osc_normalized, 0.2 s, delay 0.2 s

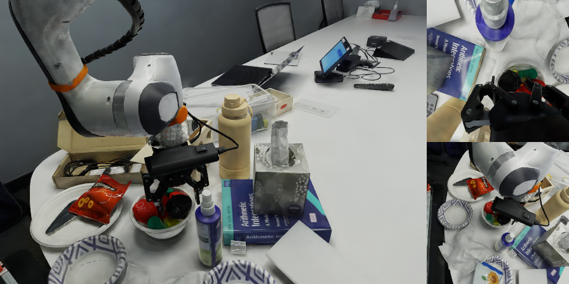R 396 38 72, -7 -14 -99, -85 52 -1, 80. Camera 69 -349 558, 65 55 -53, 63 -78 -4

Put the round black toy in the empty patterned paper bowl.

[-0.004, -0.001, -0.007, 0.000, 0.000, 0.000, 0.18]
